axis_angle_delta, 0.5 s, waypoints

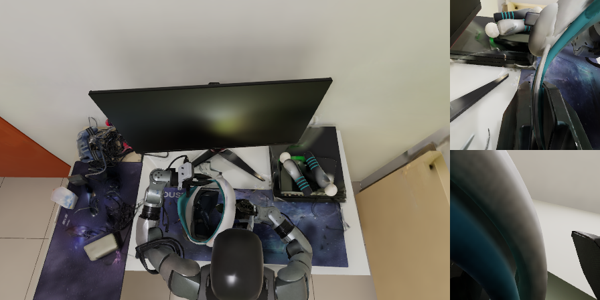R 202 37 319, -8 58 81, 1 -81 58, 65. L 311 108 221, 11 -96 -26, -99 -12 4, 8. Camera 30 36 1047, 44 3 -90, 6 -100 0

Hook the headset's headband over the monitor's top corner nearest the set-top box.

right position: 0.0 0.0 0.1; rotation: 0.85 -0.22 0.48 0.3; gripper: 2.5
left position: 0.0 -0.1 -0.3; rotation: -0.59 0.74 0.31 1.0; gripper: 0.0
